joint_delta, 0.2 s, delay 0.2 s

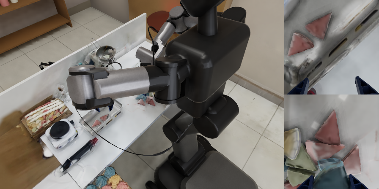R joints -87 -18 93 -94 107 -69 -3, 261 51 87, -1 0 -100, -22 98 0, 39. L joints -76 89 -97 -114 -95 -55 -93, 297 342 141, 0 0 -100, -64 -76 0, 52. Camera -276 610 1011, 45 -44 -77, -70 -72 0

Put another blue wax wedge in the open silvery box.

R476483477489476483490496 L500500500500500500500501
